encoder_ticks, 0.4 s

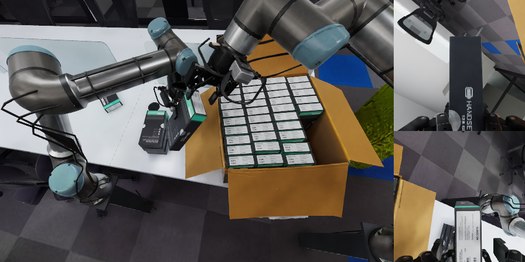R joints 140 -61 45 -88 -58 31, 260 116 470, -27 50 -82, -31 76 57, 74. L joints 43 -63 72 -21 -156 134, 253 184 378, -94 -32 -9, 32 -76 -57, 41. Camera -62 20 879, 46 18 -87, 19 -98 -10
3643,1350,2558,1049,1388,2398,74,2534,1329,2868,1805,276,3571,41

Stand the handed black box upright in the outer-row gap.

3648,1355,2565,1035,1386,2405,74,2534,1329,2868,1805,277,3571,1
